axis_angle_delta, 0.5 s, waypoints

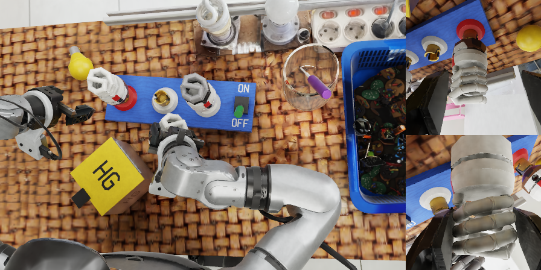R 263 -4 123, 50 34 -79, 15 87 47, 52. L 309 172 156, 35 -19 -92, 48 88 0, 68. Camera 145 -202 853, 15 19 -97, 4 -98 -18

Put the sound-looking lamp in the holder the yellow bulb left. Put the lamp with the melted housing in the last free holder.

right position: 4.1 2.7 3.4; rotation: -0.71 -0.62 0.34 20.4; gripper: 4.0
left position: 0.0 0.0 0.0; rotation: 0.40 0.56 -0.73 0.1; gripper: 6.9
